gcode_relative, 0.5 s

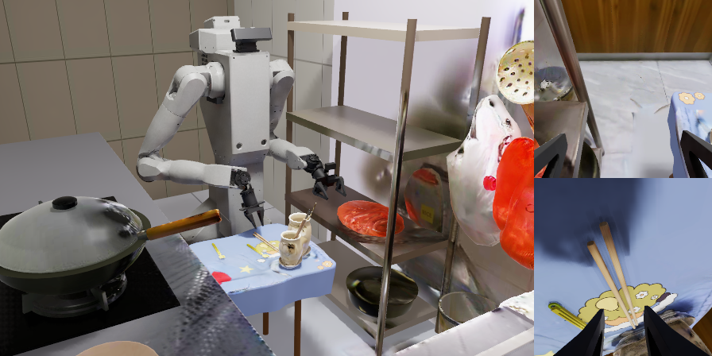R 304 -50 60, 38 17 -91, 10 97 22, 30. L 435 245 187, 92 -1 -40, -1 -100 -1, 89. Camera 1936 -859 938, -83 43 -34, 46 89 0

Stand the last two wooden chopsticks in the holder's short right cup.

T1 G91 G1 X-2.5 Y-2.0 Z-13.1 A-10.7 B4.0 C5.4 S32.0
T2 G91 G1 X0.0 Y0.0 Z0.0 A0.0 B0.0 C0.0 S89.1
